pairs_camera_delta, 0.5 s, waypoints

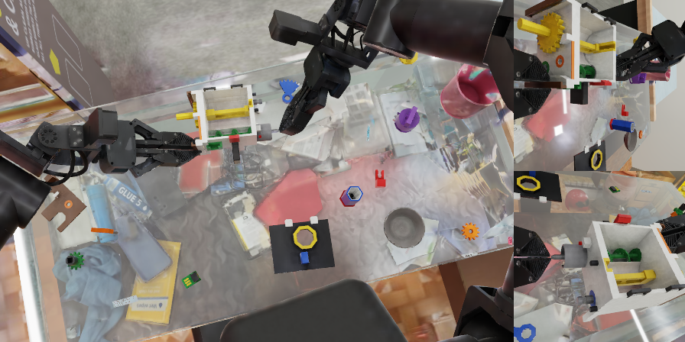R 58 -80 941, -43 65 63, -9 -73 68, 0. L -118 -38 925, 86 1 51, 10 98 -20, 7. Camera 961, 0 -20 -98

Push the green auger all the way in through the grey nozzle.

R: position x=+28 y=-3 z=-4 rotation rx=-0.1 ry=+0.2 rz=-0.3 grip=+48 | L: position x=+0 y=+0 z=+0 rotation rx=+0.1 ry=-0.2 rz=-0.1 grip=-7
